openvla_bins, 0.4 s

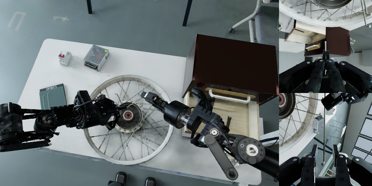R 25 15 699, -64 -36 67, -51 -45 -73, 30. L -62 59 723, 74 -11 66, -43 -83 35, 2. Camera 950, 0 -37 -93

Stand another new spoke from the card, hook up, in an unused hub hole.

124 126 132 128 128 128 0 128 128 128 128 128 128 0
